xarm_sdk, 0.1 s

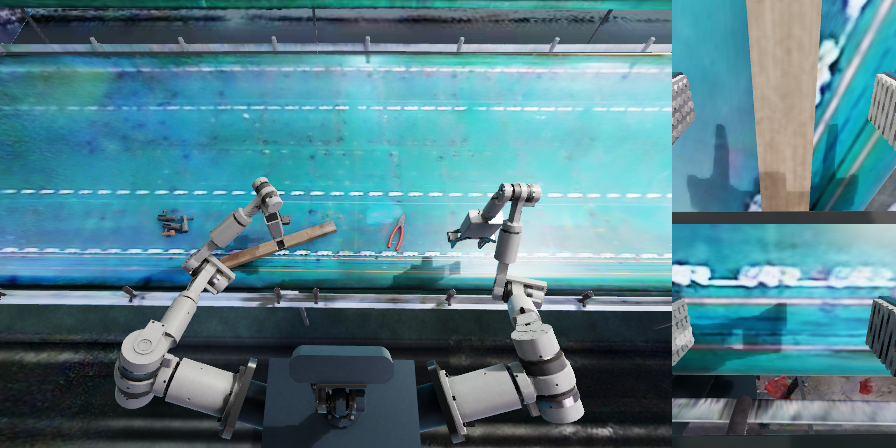R 462 -406 89, 0 2 -100, 1 -100 -2, 81. L 497 224 59, 0 0 -100, -93 -36 0, 81. Camera -82 0 1233, 48 2 -88, 2 -100 -1
right.set_servo_cartesian([462.1, -405.7, 89.4, -178.7, -0.2, 0.5])
right.set_gripper_position(850)
left.set_servo_cartesian([496.7, 224.3, 59.5, 179.9, -0.1, -68.7])
left.set_gripper_position(850)

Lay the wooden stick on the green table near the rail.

right.set_servo_cartesian([461.9, -405.6, 89.2, -178.7, -0.2, 0.5])
left.set_servo_cartesian([496.4, 225.1, 55.1, 179.8, 0.0, -68.5])
left.set_gripper_position(812)
